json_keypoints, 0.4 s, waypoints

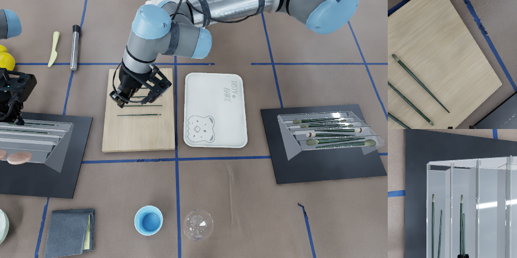R 484 -492 82, 26 -3 -96, 96 -10 26, 3. L 447 -169 127, 11 -38 -92, 77 -55 32, 22. Camera 847 -13 808, -40 8 -91, 6 100 6
{"right": {"points": [453.1, -487.6, 197.9, 473.1, -490.4, 79.0, 495.6, -492.9, 85.1]}, "left": {"points": [434.5, -123.4, 237.8, 463.5, -180.3, 134.1, 431.2, -157.0, 120.7]}}

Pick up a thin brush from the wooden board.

{"right": {"points": [453.1, -487.3, 197.9, 474.8, -490.3, 79.5, 494.0, -492.4, 84.8]}, "left": {"points": [408.1, -150.5, 180.9, 430.9, -159.6, 61.6, 389.5, -155.3, 60.6]}}
